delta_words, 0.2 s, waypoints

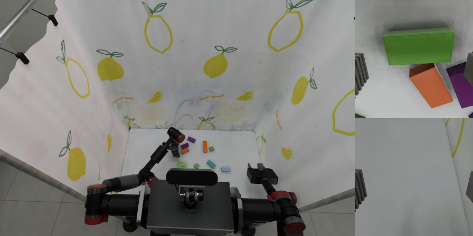R 455 1183 434, 5 63 77, 100 -1 -6, 70. L -24 1290 580, 12 99 1, -3 0 100, 70. Camera 1337, -2 83 56, 100 2 0

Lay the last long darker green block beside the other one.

R right 0 tipaway 0 L up 1 away 3 tipnear 1 ccw 3
